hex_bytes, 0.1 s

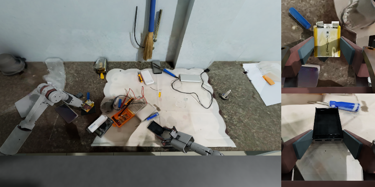R 126 791 247, -57 64 51, 66 0 75, 59. L -341 749 407, 18 95 27, 84 0 -55, 51. Base. Head 0 56. Camera 806, 0 83 55, 100 0 0

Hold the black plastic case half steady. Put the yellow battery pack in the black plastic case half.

800800800800800800C758207FF7BD801809800E38800800800800800
